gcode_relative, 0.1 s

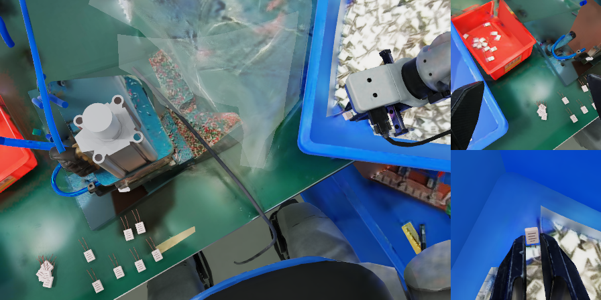R 216 -219 23, 2 55 -83, 100 -4 -1, 10. L 161 285 205, 75 -30 -59, -34 -94 4, 82. Camera 103 12 747, 17 -6 -98, -34 -94 0

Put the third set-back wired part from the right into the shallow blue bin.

T1 G91 G1 X0.2 Y-0.4 Z0.7 A-0.2 B0.0 C0.4 S25.6
